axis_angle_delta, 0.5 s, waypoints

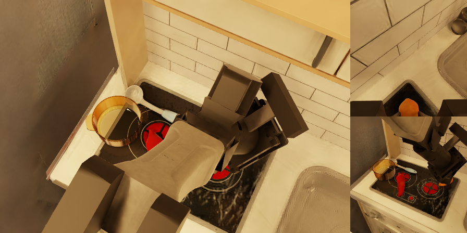R 447 -67 25, 51 -41 -76, -65 -76 -3, 23. Camera 144 -85 803, 36 18 -92, 45 -89 0

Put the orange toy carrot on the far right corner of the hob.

position: 0.7 -0.2 0.0; rotation: 0.38 -0.62 0.68 0.4; gripper: 0.0
